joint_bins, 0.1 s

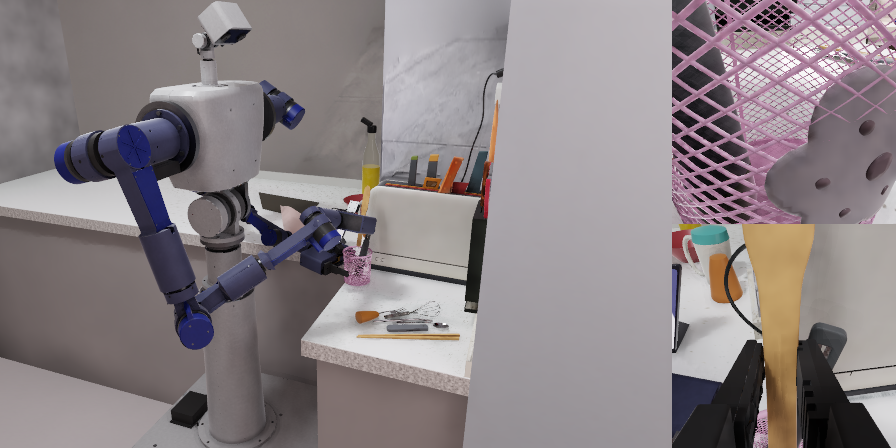R joints -74 92 47 -103 48 57 -36, 359 155 176, 16 92 -36, 98 -18 -1, 12. L joints 122 107 -63 -97 8 -12 19, 344 144 37, 94 -34 -8, -34 -94 1, 81. Camera 756 -1148 670, -32 88 -34, 94 34 0

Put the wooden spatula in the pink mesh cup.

125 126 127 130 129 124 124 25 128 128 128 128 128 128 128 230
